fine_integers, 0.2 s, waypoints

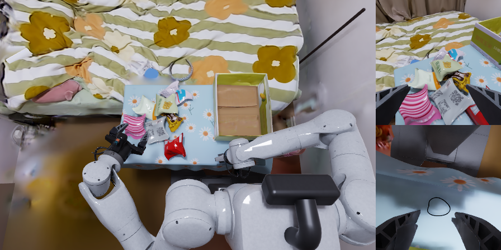R 179 11 30, 4 1 -100, -18 98 0, 50. L 261 410 232, 75 -29 -59, -39 -92 -5, 79. Camera 80 203 1061, 24 0 -97, 1 -100 0
17930,1115,2987,-2764,30850,84,4972,26147,41044,23250,26167,-5689,13507,7880

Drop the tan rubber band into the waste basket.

17833,1126,2877,-2756,30851,102,4980,26147,41044,23250,26167,-5689,13507,7880
